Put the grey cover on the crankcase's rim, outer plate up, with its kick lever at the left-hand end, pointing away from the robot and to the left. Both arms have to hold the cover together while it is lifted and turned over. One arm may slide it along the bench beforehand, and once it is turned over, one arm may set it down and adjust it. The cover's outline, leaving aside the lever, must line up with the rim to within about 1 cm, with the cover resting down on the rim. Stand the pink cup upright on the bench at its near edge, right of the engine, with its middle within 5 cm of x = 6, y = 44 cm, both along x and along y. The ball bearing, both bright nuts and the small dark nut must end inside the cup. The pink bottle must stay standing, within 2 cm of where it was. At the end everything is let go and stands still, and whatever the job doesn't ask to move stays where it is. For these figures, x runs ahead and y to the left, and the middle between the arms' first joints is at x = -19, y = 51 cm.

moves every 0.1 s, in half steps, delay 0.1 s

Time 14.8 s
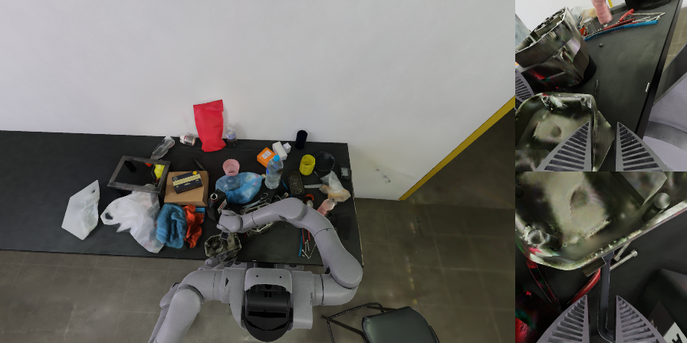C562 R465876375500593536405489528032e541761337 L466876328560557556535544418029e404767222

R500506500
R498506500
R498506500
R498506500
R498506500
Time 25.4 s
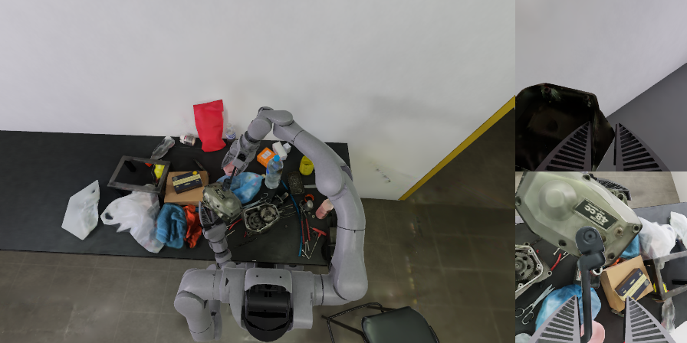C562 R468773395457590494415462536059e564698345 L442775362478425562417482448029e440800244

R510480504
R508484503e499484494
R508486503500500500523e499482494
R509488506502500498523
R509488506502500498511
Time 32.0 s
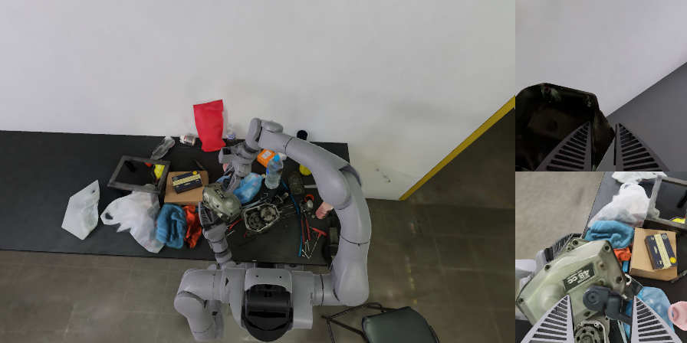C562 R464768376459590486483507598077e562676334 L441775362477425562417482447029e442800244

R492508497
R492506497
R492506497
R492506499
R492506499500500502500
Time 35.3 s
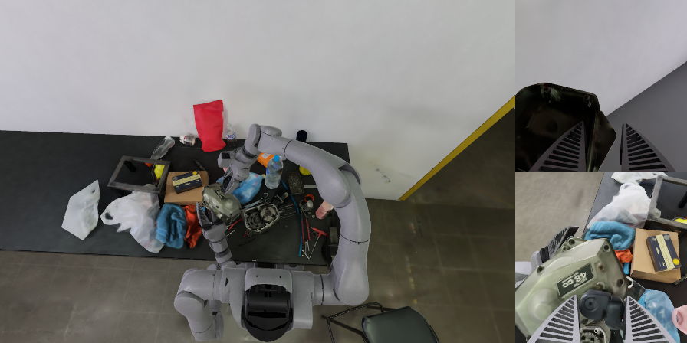C562 R462773375457589486483507598059e562678335 L441774362477424561417483447048e442800244

hold
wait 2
L490522496
L483542493
L474546487
L471540483
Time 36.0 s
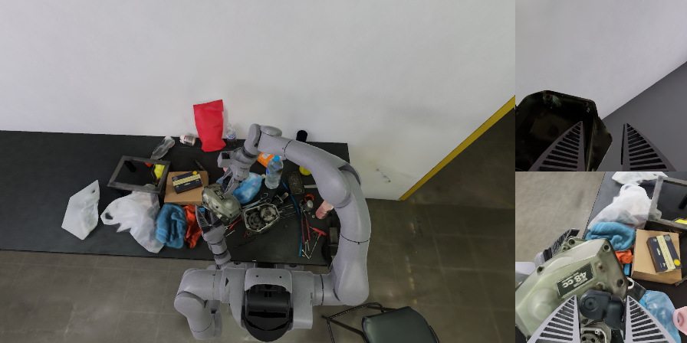C562 R462773375457589486483508598059e562678335 L439780360476425561417483447049e441800245

L480526488
L486514485501502496487
L483508481500502498487
L485506481501500496494
L489506484
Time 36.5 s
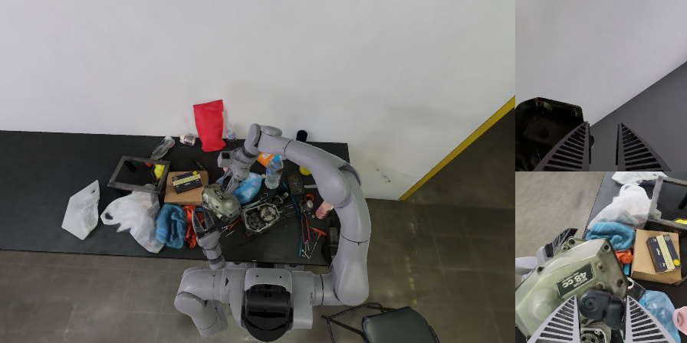C562 R462773375457589486483507598059e562678335 L433785356478424561417482448035e445801245

L490504488e507498493
L494504491e497498493
L492504490
L490504490
L492504490
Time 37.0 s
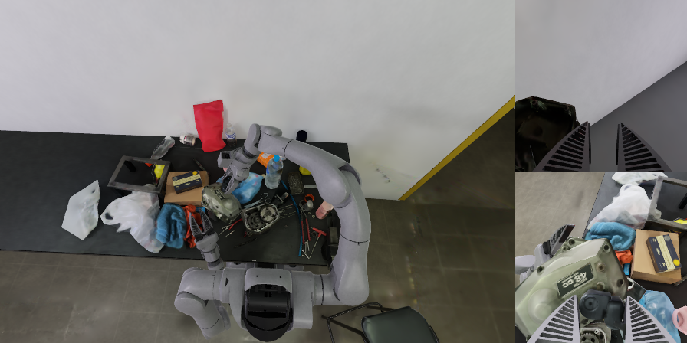C562 R462773375457589486483507598059e562678335 L431785353476425562417483447035e448800244

L492504488
L495502491
L499502496
hold
hold
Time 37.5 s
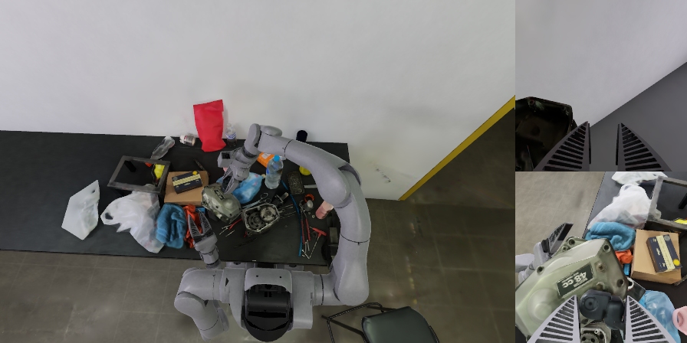C562 R462773375457589486483507598059e562678335 L430786352476425562417483448035e447800243

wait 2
R502508502502498498490e498500500 L500500498500500500500
R508526512509490495490e493506505
R517550521516480491490e488516510
R522576526521472487490e483524515
R524592525523462484490e476532518
R529604517524452482490e472538521
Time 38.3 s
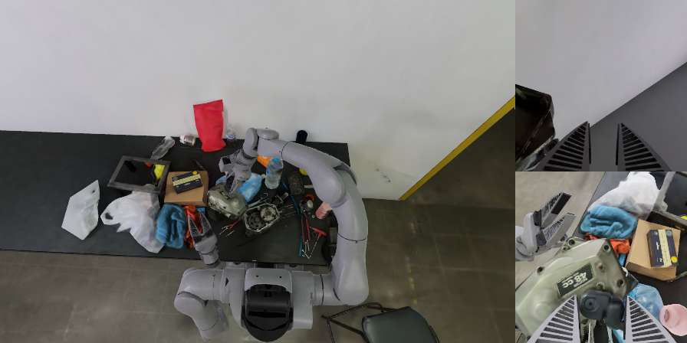C562 R467784380465593491467497594059e560681337 L430786352477425562416483448035e447800243

R531610508520446481490e472542521
R535614496518442479490e470544521
R538612482514438478490e470546519
R541608473510438479490e471544515
R544600467505440481490e471542513
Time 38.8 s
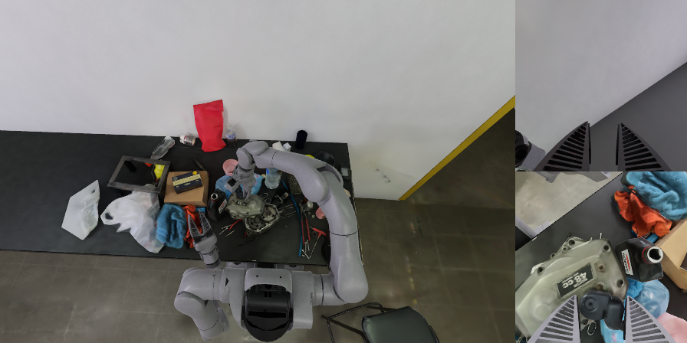C562 R479811381487599496424493565059e553691341 L430786352476425562417483448035e447800243

R543588465501446482490e474540512
R538572466499454484490e478534508
R531554473500464488490e483526505
R519534483499478492490e489516502
R510516492499492496490e494508501
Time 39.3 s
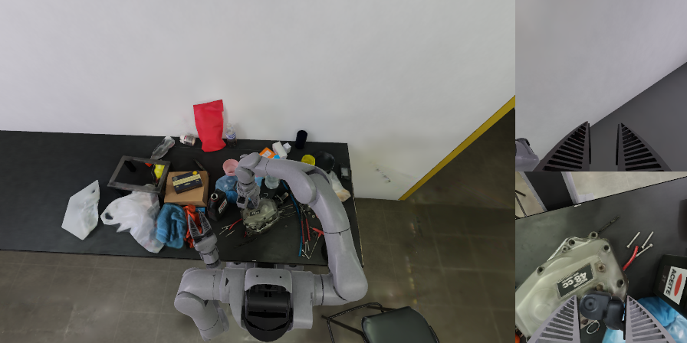C562 R489827375502600496405504530059e549698344 L430786352476425562417483448035e447800243

R503508496
R504506501
R504504501
R504504501
R502504500
R502504500
R502502502
hold
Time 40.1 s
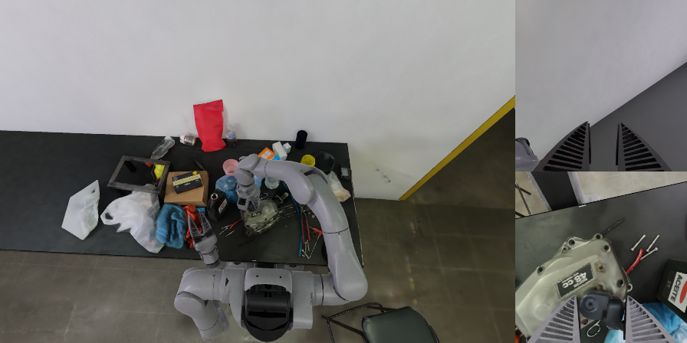C562 R490829374504600495404505527059e548699344 L430786352476425562417483448035e447800243

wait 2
R502502500
R502504500
R500506500
R498506500e522522512
R498506500e526526515
R499508494
R499506494
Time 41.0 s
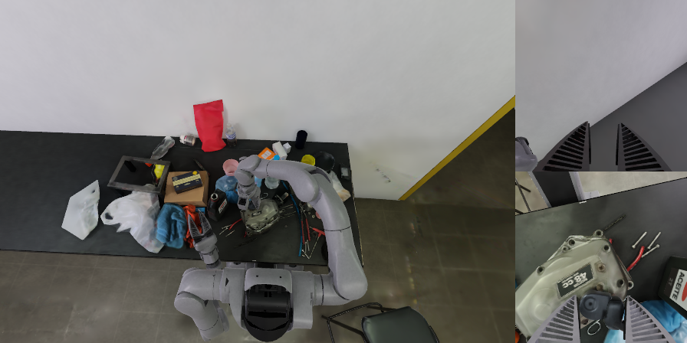C562 R491831375505600496404506527059e550703345 L430786352476425562417483448035e447800243

R495502495
R494502497e515518507
R494504499e517522509
R497508493
R497506493
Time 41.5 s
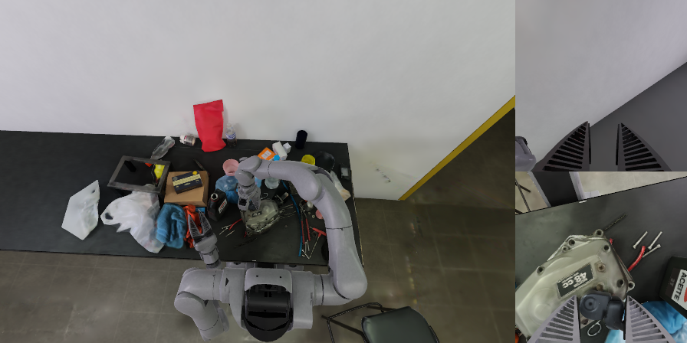C562 R491832375505600496404506527059e552706347 L430786352476425562417483448035e447800243

R495502495
R494504497
R493504495e511518506
R493506495e513520506
R495506493
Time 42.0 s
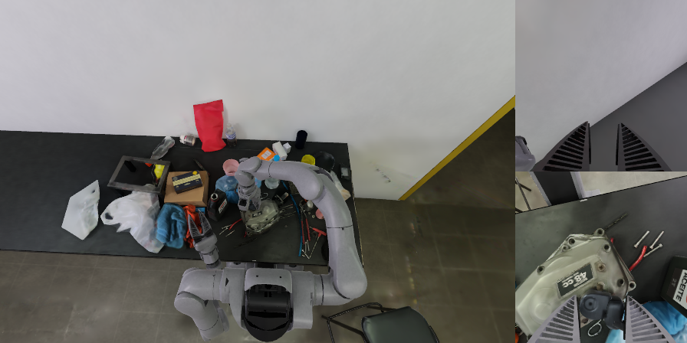C562 R492833375505600496404506527059e553708347 L430786352476425562417483448035e447800243

R493506493
R500500500500500500490
hold
R498500498
R498498498
hold
R500498498500500500518
R500498498500500500518
R498498498500500500517
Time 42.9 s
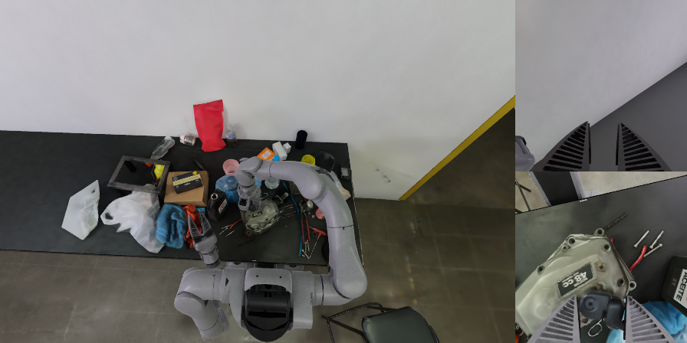C562 R492833375505600496404506527066e554709347 L430786352476425562417483448035e447800243

hold
hold
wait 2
R496474501
R495450503
R499424504500500500460
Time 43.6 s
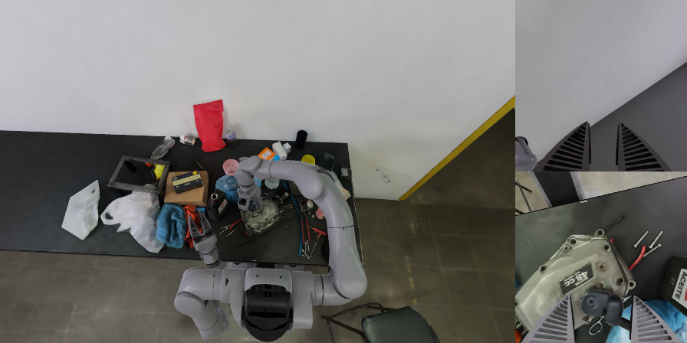C562 R491830375506600496404506527076e554707347 L430786352476425562417483448035e447800243

R500408500500500500460
R500440502500500502471
R501480504500498502494
hold
hold
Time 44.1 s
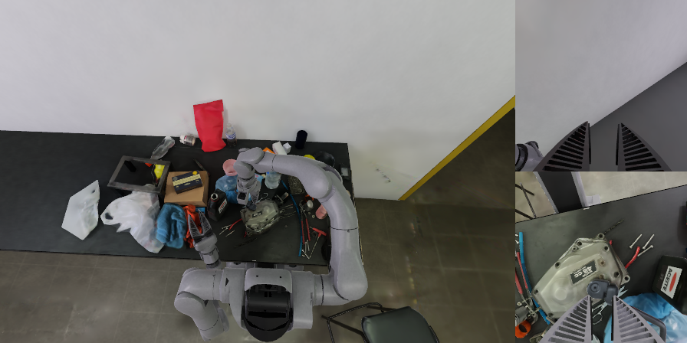C562 R491816375505600496404506527026e556700346 L430786352476425562417483448035e447800243

hold
hold
R512508510502502498500e508502501
R545528532504510499500e532512506
R590558556506518499500e565528511
R635588573510526500500e596544511
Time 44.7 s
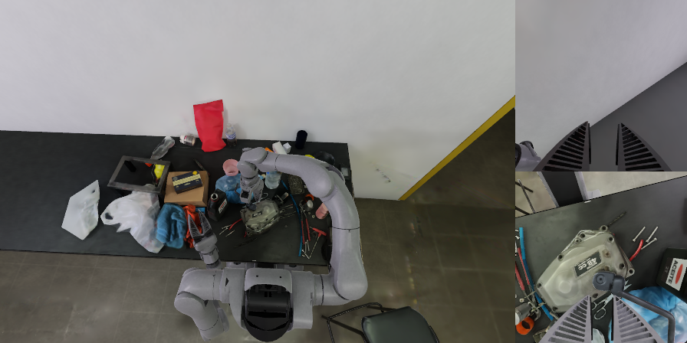C562 R498820380505600498405506531026e561702346 L430786352476425562417483448035e447800243

R669614566510530500500e619560503
R693636544508530499500e632574491
R704652516508530499500e637582473
R702656481508528499500e634584457
R686648449506524501500e624580441
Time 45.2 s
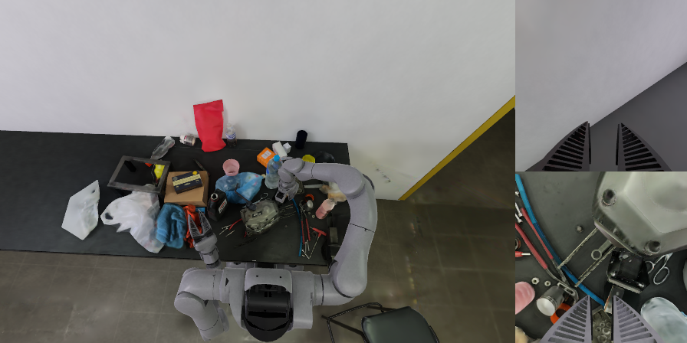C562 R544851394508599508415503552026e590717344 L430786352476425562417483448035e447800243

R659632428504520503500e607574434
R625610423502518502500e585562434
R587582430502514502500e561546444
R549550452502508500500e535526463
R519522475e515512484
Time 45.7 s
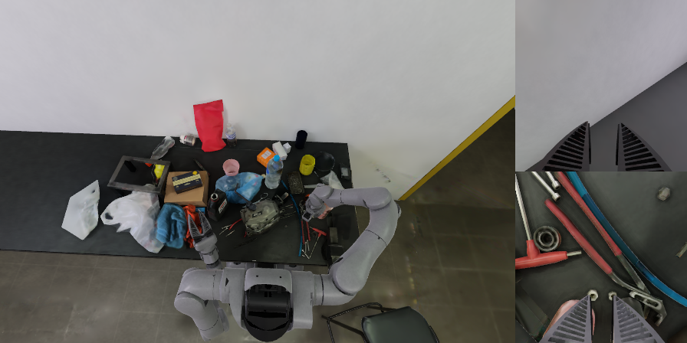C562 R576878380509599511422500563026e612732330 L430786352476425562417483448035e447800243

R503508492
R501504496
hold
hold
L514492513501504508500e491502506
L559472547501516529500e470508523
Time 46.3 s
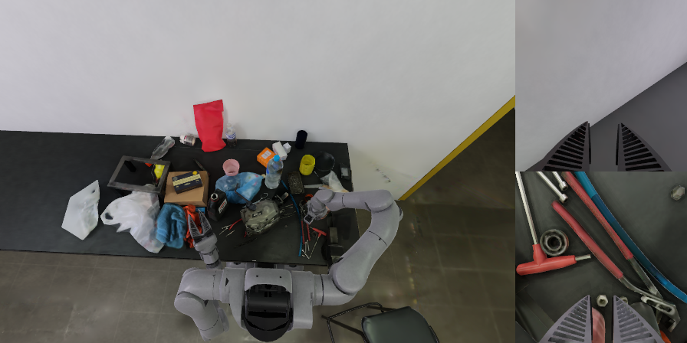C562 R578880378509599512423500564026e614734328 L430786352477425562416482448035e445800244

L619450588504528558500e441514548
L665450610507534585500e414514574
L687474616512534606500e396506595
L678512617515528622500e383490609
L637550624519516633500e380472615
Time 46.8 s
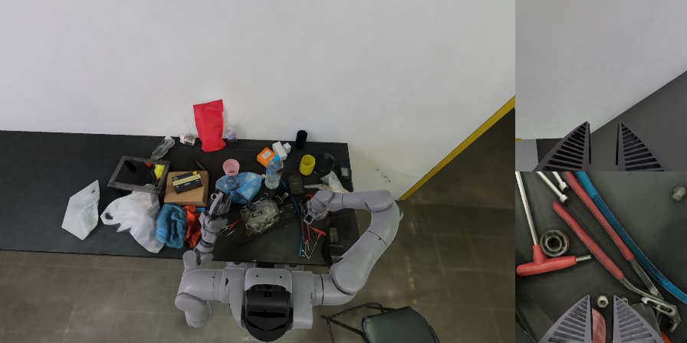C562 R578880378509599512423500564026e614734328 L468781375546432557436430468035e428801258

L569574636525502636500e383454613
L496568652528490629500e392438607
L438540658532482615500e406428593
L407506648534478595500e424430574
L408480620528480570500e446440553
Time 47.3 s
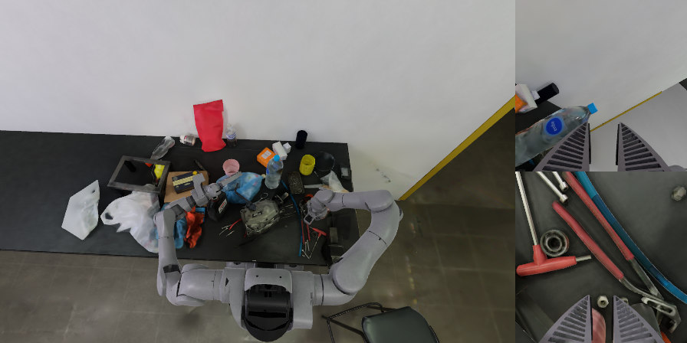C562 R578880378509599512423500564026e614734328 L475799411583503555535419453035e403789282

L438474574519486542500e468460531
L474480532509494518500e485482514
L494492509
L499496504
L499498504
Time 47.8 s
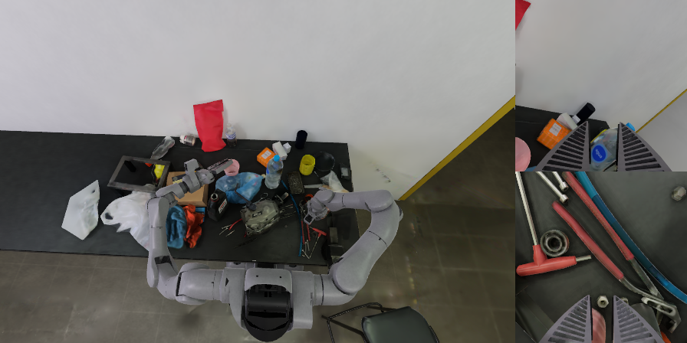C562 R578880378509599512423500564026e614734328 L464796424576518563558437449035e396782288

L497498504
hold
L503510509498500502500e500498510
L514536525492500509500e503494529
L523568545485498518500e507490554
L526592559479496527500e509482575
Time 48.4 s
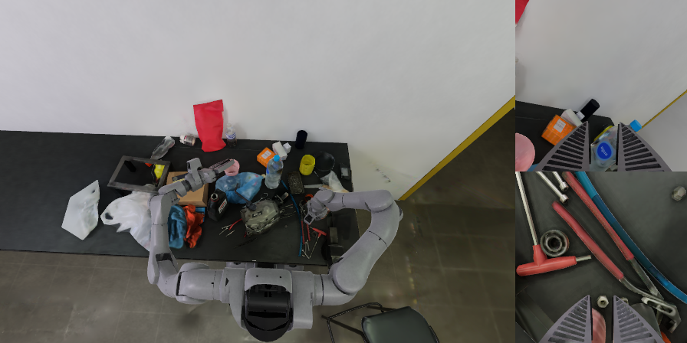C562 R578880378509599512423500564026e614734328 L467803427574524562561437451035e397781293

L517606566477494537500e513472590
L496610566478492545500e514462596
L469604562479492551500e516452596
L437588556482492556500e517444590
L411564553488490557500e514442580
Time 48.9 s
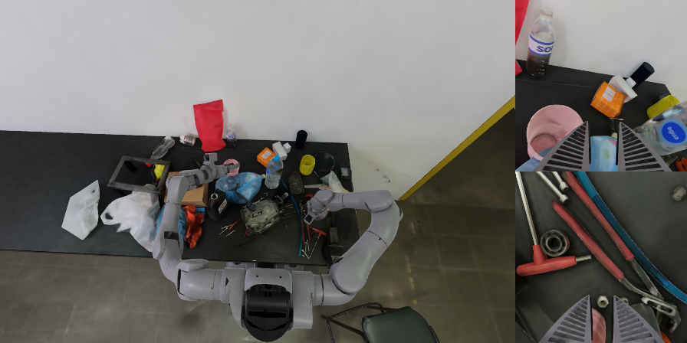C562 R578880378509599512423500564026e614734328 L467835440553564556585458467035e401773314

L403538546491490551500e513446563
L413516535495492540500e510456546
L441502522498494524500e505472527
L474498510498496510500e500488510
L494498501
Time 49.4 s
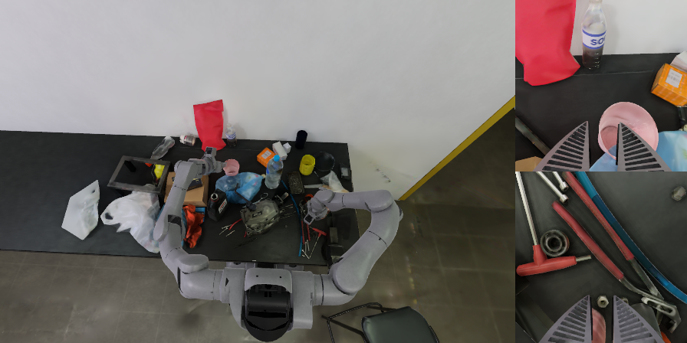C562 R578880378509599512423500564026e614734328 L448844448523581554596489475035e404763327

hold
L503502496
L504502499
L504502499
hold
L502500498
